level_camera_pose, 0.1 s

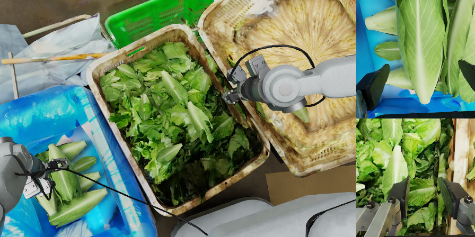R 164 843 352, -22 93 30, 84 3 53, 39. L -419 961 111, -3 100 6, -88 0 -47, 84. Camera 1378, 0 95 30, 100 0 0
R541711338478593530584503553039 L395740278497600506412500453084

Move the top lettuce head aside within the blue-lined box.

R541711338477593530584503553040 L395743278497600505412500453084
